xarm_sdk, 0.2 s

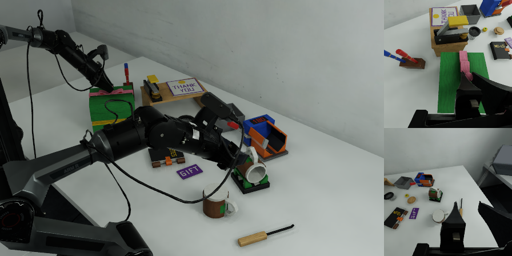R 244 -359 264, 80 -20 -57, -24 -97 1, 48. L 363 281 148, 51 -35 -79, -55 -83 2, 18. Camera -274 -748 738, 60 59 -54, 70 -71 -1
right.set_servo_cartesian([243.6, -359.3, 264.4, 179.2, -55.3, -13.1])
right.set_gripper_position(412)
left.set_servo_cartesian([362.7, 280.9, 148.4, 178.8, -38.1, -32.9])
left.set_gripper_position(153)

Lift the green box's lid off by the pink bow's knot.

right.set_servo_cartesian([243.6, -359.4, 264.2, 179.3, -55.2, -13.1])
right.set_gripper_position(425)
left.set_servo_cartesian([369.3, 303.7, 180.2, 179.7, -39.3, -29.8])
left.set_gripper_position(0)
